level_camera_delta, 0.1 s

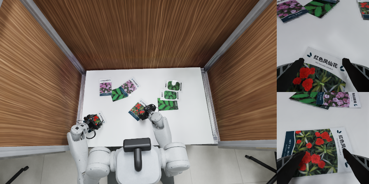R 25 1262 277, -43 77 48, 73 -1 68, 82. L -343 1260 205, 40 74 54, 81 0 -59, 82. Camera 1301, -1 95 33, 100 1 0

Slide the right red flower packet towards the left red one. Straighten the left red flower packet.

R489505498499499500500 L500506497500502501500
